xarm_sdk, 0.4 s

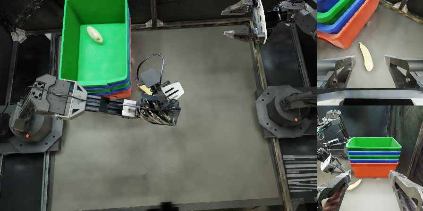R 213 -219 319, 1 98 -19, 100 -1 -1, 65. L 71 16 147, 66 22 -72, 44 -89 13, 53. Camera -285 9 1061, 31 -1 -95, -6 -100 -1
right.set_servo_cartesian([213.3, -218.6, 319.3, -178.2, -79.1, 87.8])
right.set_gripper_position(850)
left.set_servo_cartesian([71.5, 16.4, 147.2, 169.7, -42.8, 33.5])
left.set_gripper_position(692)

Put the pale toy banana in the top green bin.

right.set_servo_cartesian([213.4, -218.3, 319.6, -178.2, -79.2, 87.8])
left.set_servo_cartesian([93.5, 22.4, 100.9, 171.9, -38.7, 37.9])
left.set_gripper_position(695)
